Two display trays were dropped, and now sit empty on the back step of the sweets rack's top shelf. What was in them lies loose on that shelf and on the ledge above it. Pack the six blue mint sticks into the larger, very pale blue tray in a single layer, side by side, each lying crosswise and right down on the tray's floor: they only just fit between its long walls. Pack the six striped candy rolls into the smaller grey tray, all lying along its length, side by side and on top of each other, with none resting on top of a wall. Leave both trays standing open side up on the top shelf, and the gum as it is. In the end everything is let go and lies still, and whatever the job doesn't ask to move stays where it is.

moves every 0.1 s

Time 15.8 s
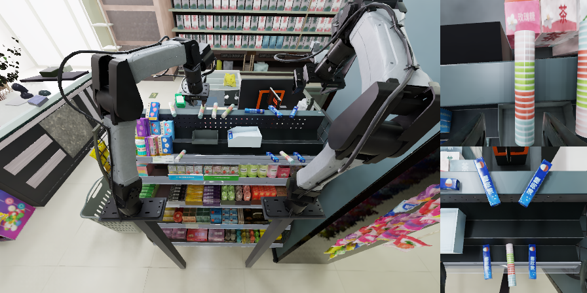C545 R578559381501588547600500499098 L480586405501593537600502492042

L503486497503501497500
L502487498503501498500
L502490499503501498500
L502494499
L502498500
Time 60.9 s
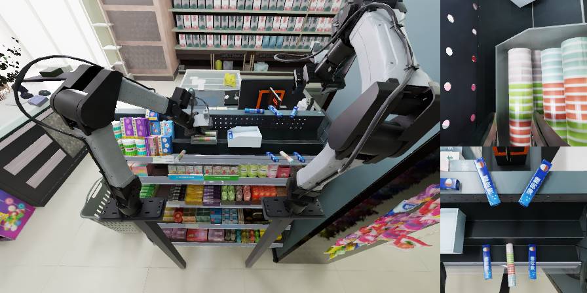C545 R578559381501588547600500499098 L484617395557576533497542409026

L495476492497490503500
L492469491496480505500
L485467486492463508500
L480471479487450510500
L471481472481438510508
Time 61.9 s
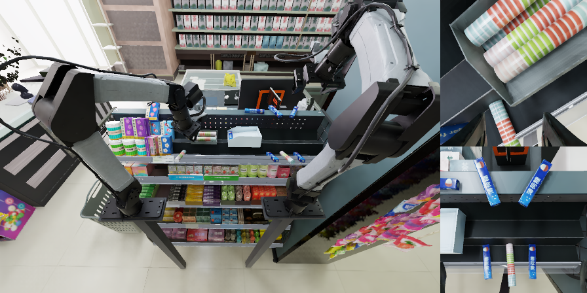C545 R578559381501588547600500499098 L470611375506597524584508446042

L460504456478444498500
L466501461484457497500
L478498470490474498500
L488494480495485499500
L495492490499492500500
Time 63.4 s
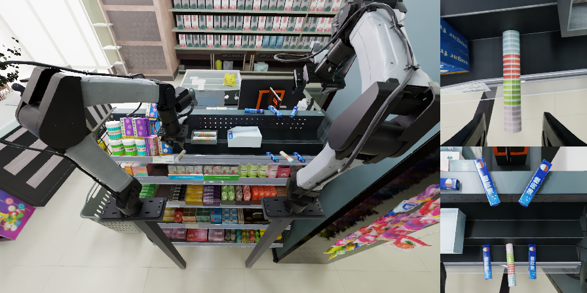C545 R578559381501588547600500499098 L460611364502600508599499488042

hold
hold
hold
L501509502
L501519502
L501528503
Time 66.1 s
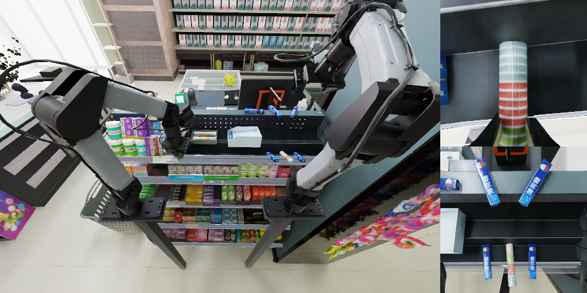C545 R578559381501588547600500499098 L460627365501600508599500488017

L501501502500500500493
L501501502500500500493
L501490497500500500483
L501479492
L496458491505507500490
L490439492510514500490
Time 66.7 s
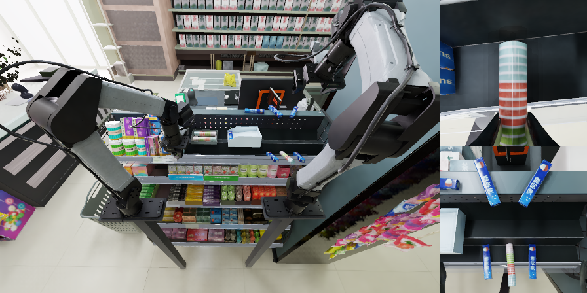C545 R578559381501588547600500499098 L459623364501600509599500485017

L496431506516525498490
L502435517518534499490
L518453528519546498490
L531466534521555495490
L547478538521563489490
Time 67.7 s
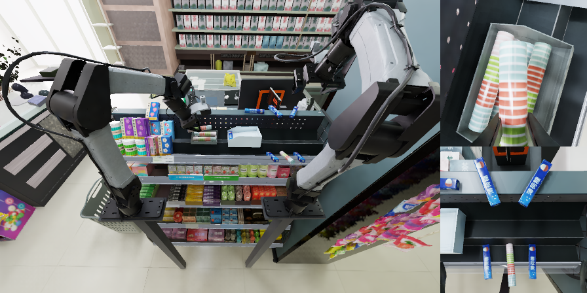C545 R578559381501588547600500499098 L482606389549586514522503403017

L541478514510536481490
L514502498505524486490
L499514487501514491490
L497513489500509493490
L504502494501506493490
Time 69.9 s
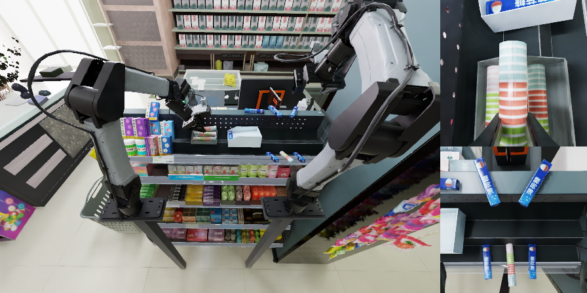C545 R578559381501588547600500499098 L485610390563577503497506400017

L493509503
L494508504
L496509504
L499511503
L499515502
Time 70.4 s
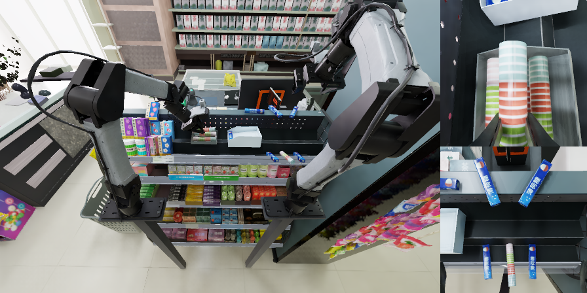C545 R578559381501588547600500499098 L484612390564577504497508400017

L499513502
L499511502
L499508502
L499507502499500500504
L498507502499500501514
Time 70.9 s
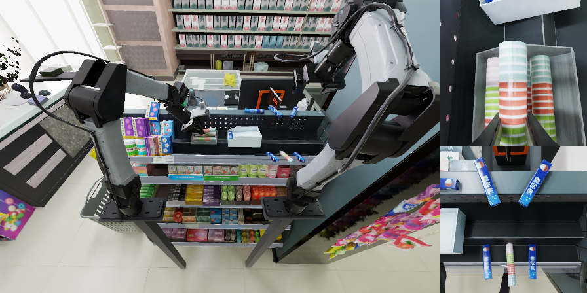C545 R578559381501588547600500499098 L484613390564576504497508400019

L498508501499500501509
L498506501499500501505
L499504501
L499502500
hold
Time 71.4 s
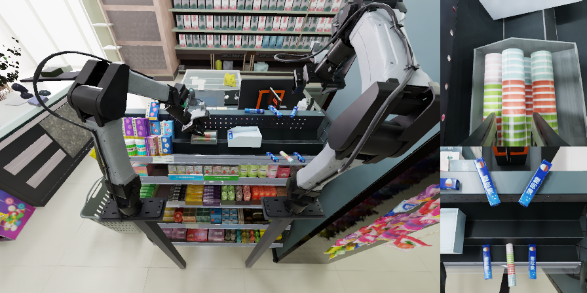C545 R578559381501588547600500499098 L484615391564577503497507400026

hold
L499490500
L499481499
R494505506500496500489 L490470499500492501500
R488510511500491499489 L482461499501484501500
R476520521499474498482 L461450496500467503500
R468527529498459497488 L444446491498454505500
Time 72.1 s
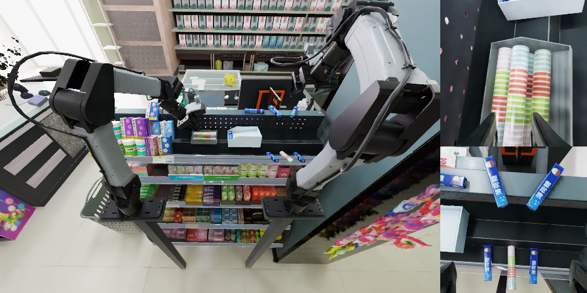C545 R575562384496589546599499511080 L477605390562577514513507401026

R462532536499445496482 L430448487494443506500
R458533538501436496488 L424451487491437506500
R454532537503430496482 L421455486489434505500
R452530536504428496488 L418458483487432504500
R452524535507429498482 L417454483488433503500
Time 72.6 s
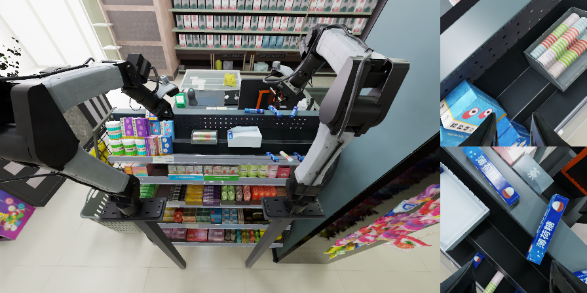C545 R561577399472592529565496576052 L450585385534583545577503436026

R454521531508431499488 L416448482490435502500
R460518521506446500493 L419450479491443501500
R466516514504459501500 L423454476492451501500
R477509502501475502500 L440466477493466501500
R486503497500486503500 L455476480494479501500
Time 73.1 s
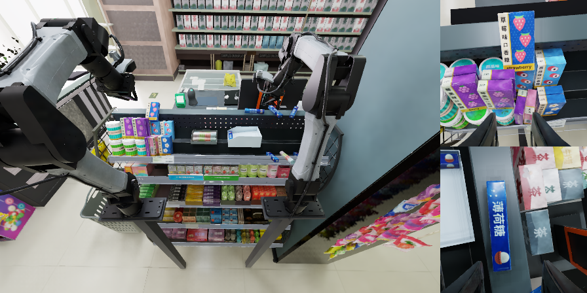C545 R550585410462591517515488598043 L422567382503586551600500493026

R492500494498493503500 L476489484495489500500
R493499494497495503500 L489493489497495501500
R493499494497496503500 L498494493
R493500494497497503500 L499492496
R494502495497498502500 L499491498
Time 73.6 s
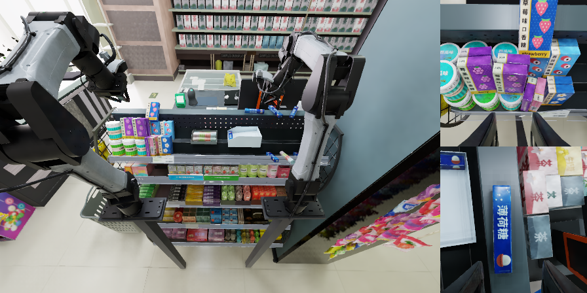C545 R549584409460590515511488599043 L418566379501589546600499499026

R495503496497499502500 L498490499502499502500
R497502498 L498492500502499502500
L499495499
L499498499
hold
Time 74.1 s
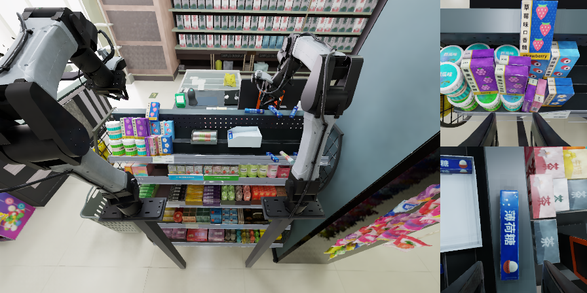C545 R548585408458590512510491599043 L417565379500588547600500500026

hold
hold
hold
hold
R496509500
R491519500
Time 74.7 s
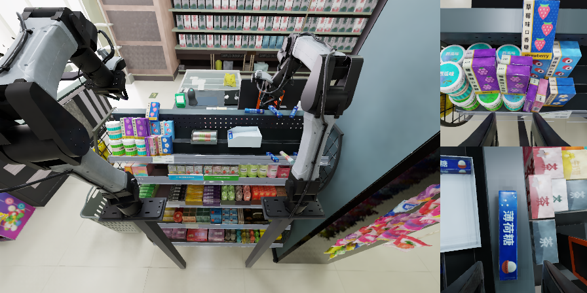C545 R547586409458590512510491599043 L417565379499588547600501500026

R487526500500501499500
R487525501
R490515505504503499500
R495509506505503499500
R498503505505503499500
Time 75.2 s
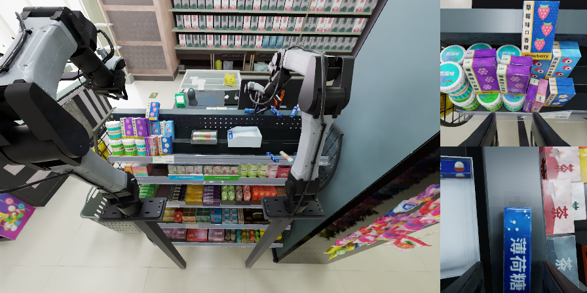C545 R542596409458590509509495599043 L417564379499588547600500500026

R499500504505503499500
R500498501504502499500
R501497500503502498500
R502495499503502498500
R502495498502502498500
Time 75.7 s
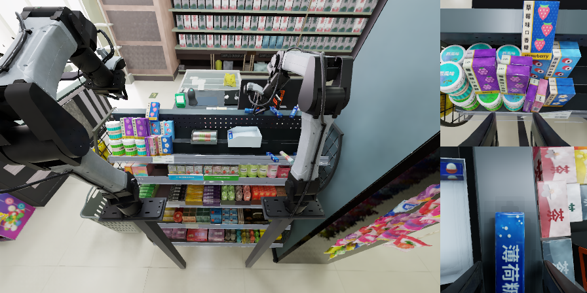C545 R542597410458590510509493599043 L417564379499588547600500500026

R502495498502502498487
R502495498502502498487
R503495499503501498492
R503496502503501499500
R502500500
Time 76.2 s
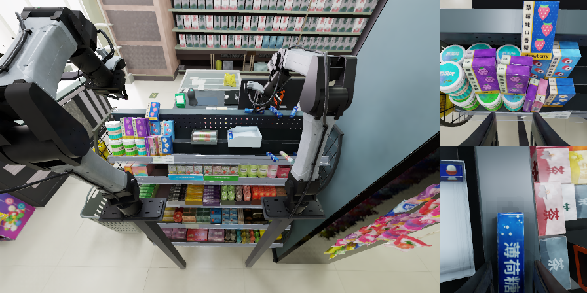C545 R542595409459590514510490599031 L417564379499588547600500500026

R502504499
R502504499499500499481
R501503499499500500481
R501502500499500500489
R501502500499500500493
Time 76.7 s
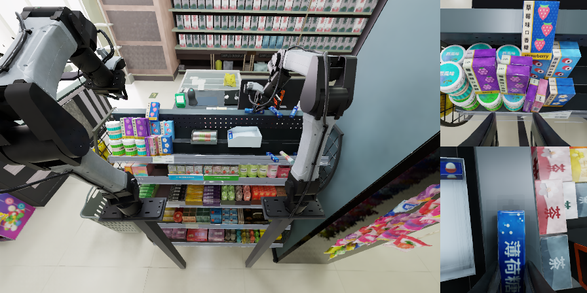C545 R542596409459590513511490599019 L417564379499588547600500500026

R500501500499500500493
R500501500499500500493
R500492500499500500481
R500483500
R497481494499507500490
R494484488499513501490
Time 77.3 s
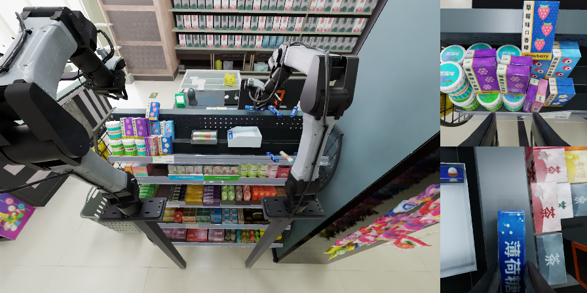C545 R542592409460590514514491599019 L417564379499588547600500500026

R488493474497526501490
R482492468498536501490
R478492470499545501490
R478494478501552501490
R481500487500557501490
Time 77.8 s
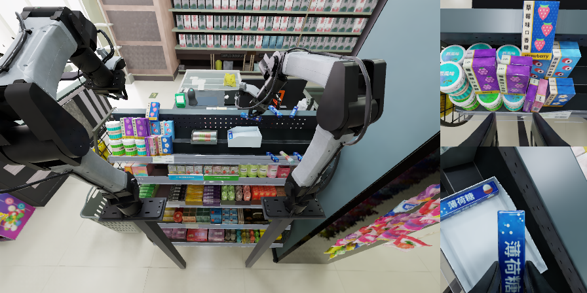C545 R534593392469593522552497585019 L417564379499588547600500500026

R484504492500560501490
R487505499501558501490
R490505503502555502490
R493504506503550502490
R494504508503545502490
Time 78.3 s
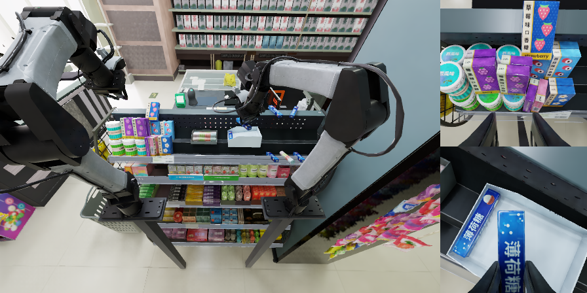C545 R527596386488594531591498541019 L417564379499588547600500500026

R494507510502539502490
R493510511502534501490
R492509513502529501490
R491506514504524501490
R491502515505518501490
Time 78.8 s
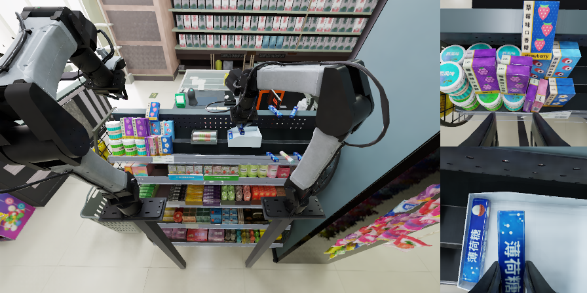C545 R525603386500595530600498507019 L417564379499588547600500500026

R491501515505512501490
R492497515505508501490
R493495514506505501490
R494493513506503501490
R495493512506501500490
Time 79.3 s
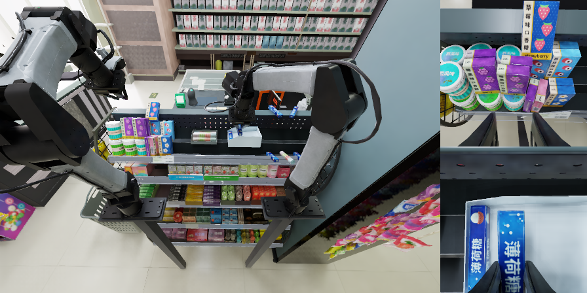C545 R524604387502596530600499498019 L417564379499588547600500500026

R495493511505501500490
R495493511505500500490
R496494510505500500490
R497497506503500500490
R499499503
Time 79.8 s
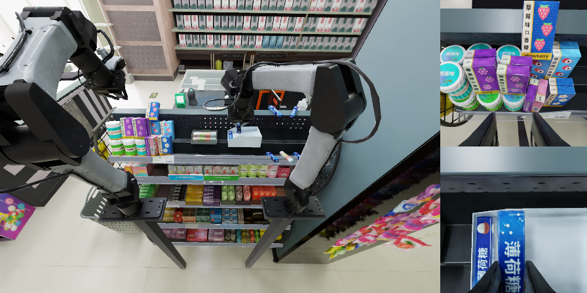C545 R523602390502594534600499498019 L417564379499588547600500500026

hold
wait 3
R499505502
R499510505500501500490
R499517503
R500522500
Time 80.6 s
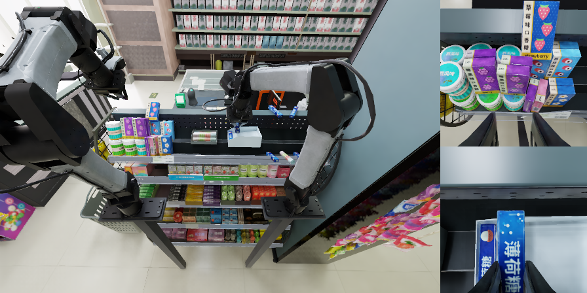C545 R522604392501594535600499498019 L417564379499588547600500500026

R503518494
R503512489
R502506491
R503503493
R504503494
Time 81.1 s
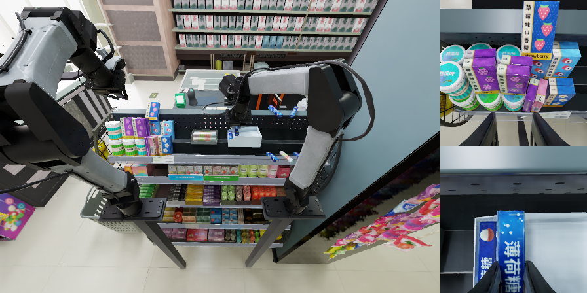C545 R521607391502594535600499498019 L417564379499588547600500500026

R505503494
R505503494
R505503494
R505502495
R503498497
R501497499
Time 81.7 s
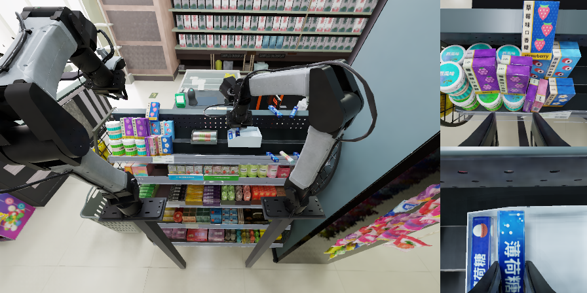C545 R522608389502594534600498497019 L417564379499588547600500500026

R501498500
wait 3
R498504499498500500490
R495508499
R496512498497500500490
R497516498496500500490
R498520497494500500490
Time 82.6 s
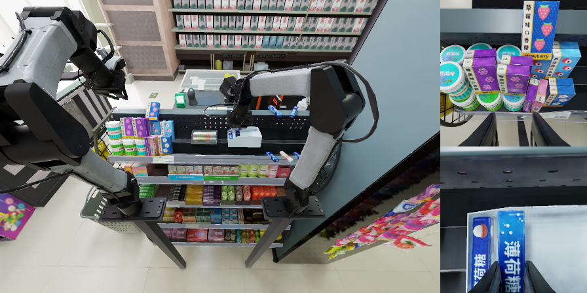C545 R522609389502594534600499497019 L417564379499588547600500500026

R498522496493499500490
R497520497492499500490
R496516497492499500490
R496512498493499500490
R496508499494499501490
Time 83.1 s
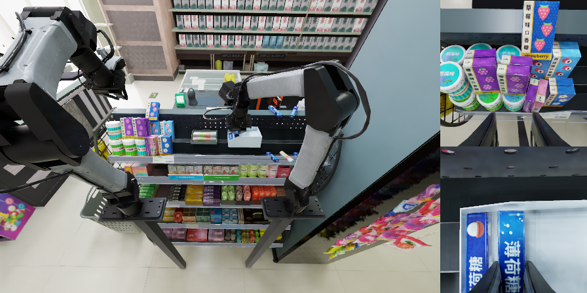C545 R522613388503595530600498497019 L417564379499588547600500500026

R496506500495499501490
R496504501496500501490
R497504500497500500490
R498501500
hold
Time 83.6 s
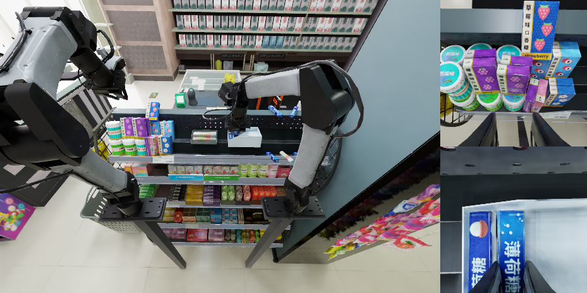C545 R521614388502596527600499497019 L417564379499588547600500500026

hold
hold
hold
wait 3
R500500500500500500514
R500500500500500500507
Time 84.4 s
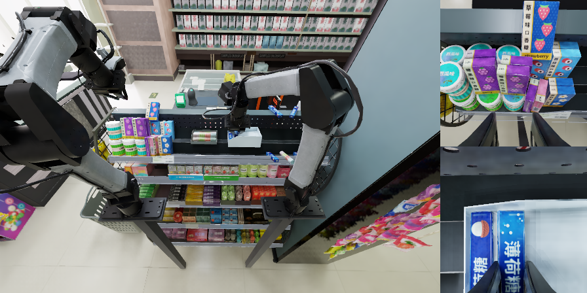C545 R521614388502596526600499497024 L417564379499588547600500500026

R500500500500500500505
hold
hold
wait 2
R500490501
R500480502
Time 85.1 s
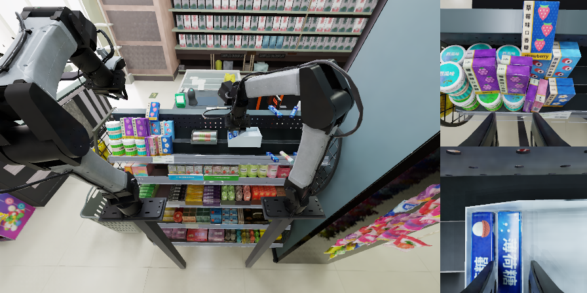C545 R521612389502596526600499497026 L417564379499588547600500500026

R512474506502497500500
R525474507503493500500
R549471510504487499500
R563462514507481500500
R572457515509476501508
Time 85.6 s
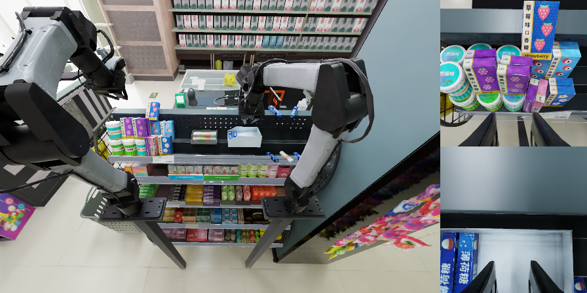C545 R537600396499595533600500502027 L417564379499588547600500500026

R574459514508472500508
R568463513507470500515
R561462515507470501510
R543465513506474501506
R528474509504478501500
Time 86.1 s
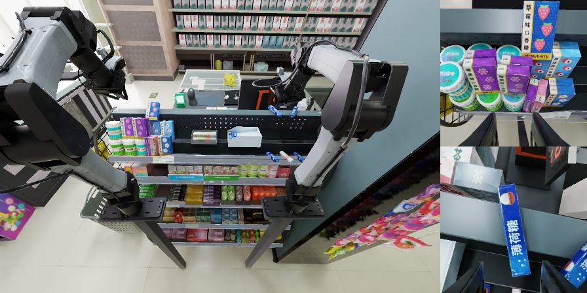C545 R569584404493591541598498521042 L417564379499588547600500500026

R507491502500483502500
R495500497498487502500
R491501496499491502500
R492499498500494502500
R493498500501496502500
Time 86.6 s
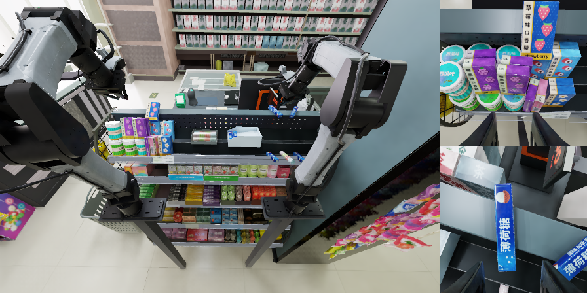C545 R571584403489592539595498531042 L417564379499588547600500500026

R494498500501497502500
R495498500501497502500
R497498500
R498498500
hold
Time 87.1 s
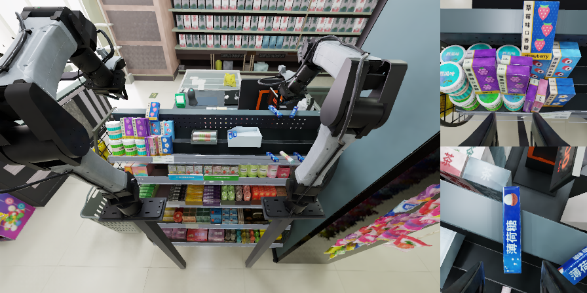C545 R569583404486591539594500534042 L417564379499588547600500500026

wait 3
R498510506
R496520511
R495528515
R494537516
R495534514
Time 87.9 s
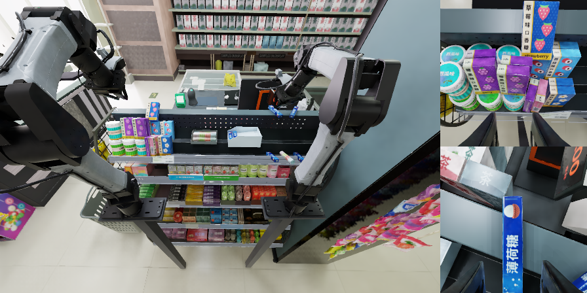C545 R568589407485591539594500535042 L417564379499588547600500500026

R496528512
R498520510
R499517507
R499515505
R500514502
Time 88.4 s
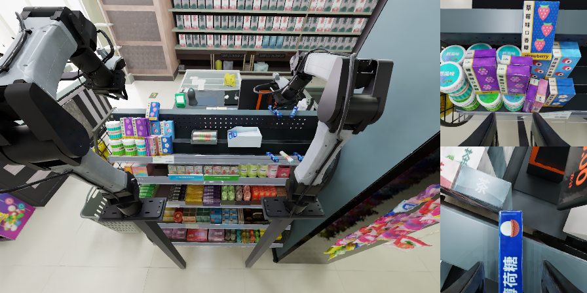C545 R567593410485590541594500535042 L417564379499588547600500500026

R499513500498502500500
R500513499497502500500
R500513499497502499487
R500513499497502499487
R500511498497502499492
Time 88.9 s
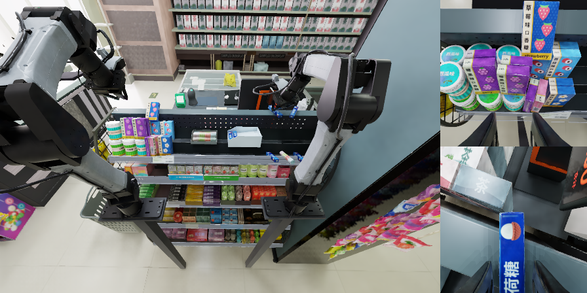C545 R567595410485591540594500535030 L417564379499588547600500500026

R501507499
R502502500
hold
R500500500500500500481
R500500500500499500481
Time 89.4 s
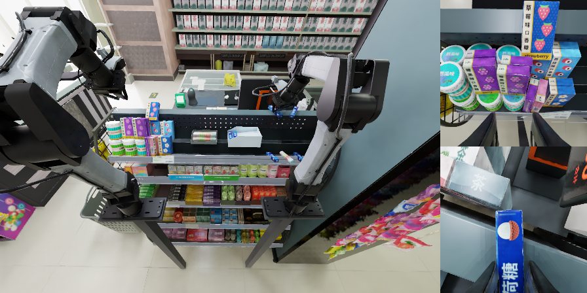C545 R567596410486591539594500533020 L417564379499588547600500500026

R500500500500499500490
R499500499500499500493
R500500499500499500493
R500500499500499500493
R505486506500500500482
R511471513
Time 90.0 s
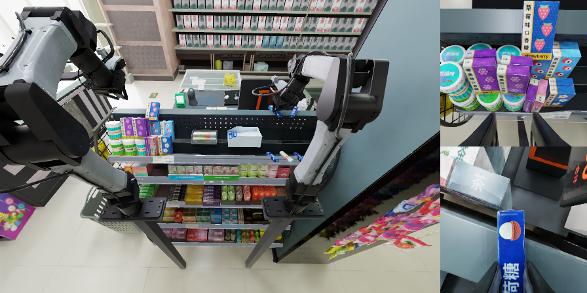C545 R567595411486591538594500533018 L417564379499588547600500500026

R501468500500501500490
R489470481501502500490
R473485452498506500490
R463489439497511500490
R452490435498517500490
